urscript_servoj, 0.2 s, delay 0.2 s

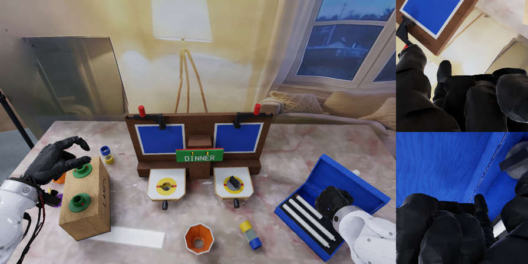R joints -15 -10 -34 -107 -79 22 20, 402 -426 85, 7 -49 -87, -99 -16 1, 42, tips -23 -125 182, -19 -178 186, -18 -134 104, -4 -136 98, 14 -135 95. L joints 114 -52 -106 -109 11 -10 1, 452 306 272, 41 -91 1, 91 41 0, 24, tips 11 137 194, 11 171 182, 1 131 108, 14 131 99, 30 132 94. Camera 84 -9 723, 71 2 -70, 3 -100 0
servoj([-0.2607, -0.1804, -0.5991, -1.8715, -1.3852, 0.3904, 0.3544]) # right
rq_move(142) # right
set_thumb([-0.023, -0.125, 0.182]) # right
set_index([-0.019, -0.178, 0.186]) # right
set_middle([-0.018, -0.134, 0.104]) # right
set_ring([-0.004, -0.136, 0.098]) # right
set_little([0.014, -0.135, 0.095]) # right
servoj([1.9962, -0.9005, -1.8497, -1.9027, 0.1955, -0.1779, 0.0182]) # left
rq_move(191) # left
set_thumb([0.011, 0.137, 0.194]) # left
set_index([0.011, 0.171, 0.182]) # left
set_middle([0.001, 0.131, 0.108]) # left
set_ring([0.014, 0.131, 0.099]) # left
set_little([0.030, 0.132, 0.094]) # left

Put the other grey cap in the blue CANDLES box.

servoj([-0.2309, -0.2573, -0.5708, -1.9501, -1.3890, 0.3686, 0.4251]) # right
rq_move(136) # right
set_thumb([-0.022, -0.125, 0.182]) # right
rq_move(187) # left
set_thumb([0.012, 0.137, 0.194]) # left
set_index([0.012, 0.170, 0.182]) # left
